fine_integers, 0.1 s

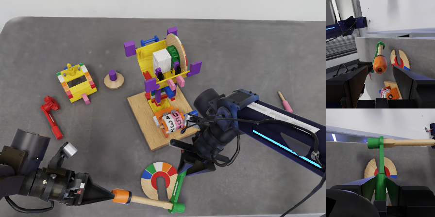R 183 -66 92, -36 49 -80, 8 87 49, 18. L 112 112 146, -9 -86 -50, 13 49 -86, 44. Camera 8 -2 700, 51 -2 -86, 0 -100 2
18346,-6604,9210,229,-26681,-7303,1775,11216,11174,14638,-2434,-27024,15638,4375

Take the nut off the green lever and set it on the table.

18357,-6597,9208,228,-26681,-7306,0,11577,11096,14851,-11186,-27966,16490,4234
